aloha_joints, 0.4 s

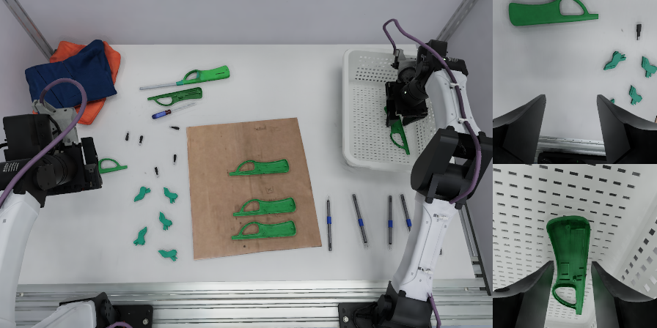R joints -14 148 134 -63 -4 -17, 506 -424 18, 22 1 -97, 6 -100 0, 43. L joints 8 73 61 -49 0 1, 277 347 151, 48 5 -88, 12 -99 1, 54. Camera 10 10 870, 39 -2 -92, -1 -100 1
[0.138, 1.271, 1.069, -0.857, 0.008, 0.019, 0.60, -0.236, 2.587, 2.331, -1.091, -0.061, -0.298, 0.48]

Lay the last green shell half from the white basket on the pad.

[0.138, 1.271, 1.069, -0.857, 0.008, 0.019, 0.60, -0.238, 2.586, 2.335, -1.089, -0.064, -0.299, 0.40]
